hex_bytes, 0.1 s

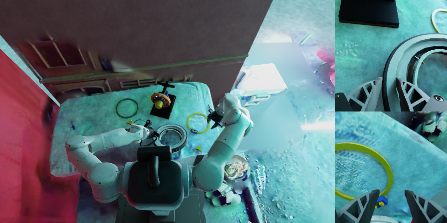R 291 1243 610, -30 94 -16, 48 0 -88, 42. L -82 1261 565, 41 82 40, 89 -26 -38, 21. Camera 1320, 0 86 50, 100 0 0

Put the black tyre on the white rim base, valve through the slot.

8008008008008008008107FF8037F282A82F826ECF
